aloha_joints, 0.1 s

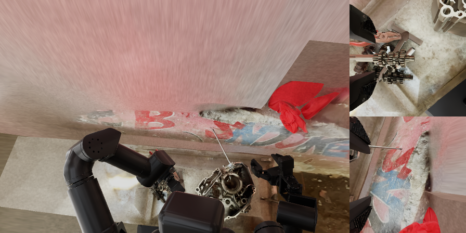R joints 23 -15 -33 -154 -8 74 38, 373 -349 229, 79 18 -59, 23 -97 2, 82. L joints 65 158 41 -133 31 41 -32, 298 107 111, 2 2 -100, -65 76 0, 59. Camera 64 44 1300, 43 0 -90, -1 -100 -1
[1.139, 2.749, 0.716, -2.314, 0.549, 0.718, -0.553, 0.72, 0.396, -0.267, -0.581, -2.683, -0.133, 1.287, 0.660, 1.00]

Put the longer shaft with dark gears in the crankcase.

[1.203, 2.767, 0.679, -2.257, 0.515, 0.704, -0.519, 0.73, 0.396, -0.267, -0.581, -2.683, -0.133, 1.287, 0.660, 1.00]
